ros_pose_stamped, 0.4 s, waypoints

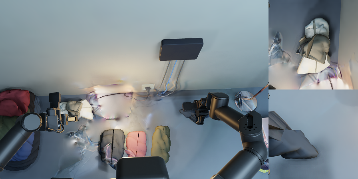R 452 -359 32, -2 10 -99, 100 6 -1, 107. L 369 382 200, 26 2 -97, 9 -100 0, 107. Camera 42 19 1328, 41 0 -91, 0 -100 0
right_pose: {position: {x: 0.4522, y: -0.3586, z: 0.0319}, orientation: {x: -0.685, y: -0.726, z: -0.031, w: 0.040}}
right_gripper: {position: 0.1066}
left_pose: {position: {x: 0.3686, y: 0.3824, z: 0.2000}, orientation: {x: -0.990, y: -0.046, z: -0.132, w: 0.006}}
left_gripper: {position: 0.1066}

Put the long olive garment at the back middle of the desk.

right_pose: {position: {x: 0.4429, y: -0.3482, z: 0.1039}, orientation: {x: -0.714, y: -0.698, z: -0.038, w: 0.040}}
right_gripper: {position: 0.1064}
left_pose: {position: {x: 0.3687, y: 0.3824, z: 0.2000}, orientation: {x: -0.990, y: -0.046, z: -0.132, w: 0.006}}
